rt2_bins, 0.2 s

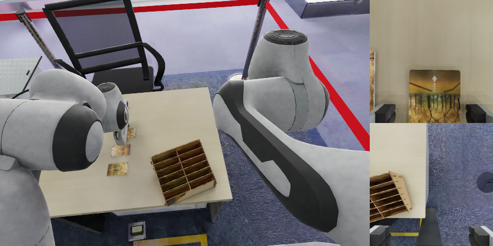R 336 -253 309, 1 -2 -100, 0 -100 2, 78. L 572 201 17, -2 2 -100, 100 1 -2, 70. Camera 34 -61 777, 59 -2 -81, -9 -100 -4

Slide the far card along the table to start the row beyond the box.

0 128 128 128 128 128 128 0 128 128 128 128 129 128 19
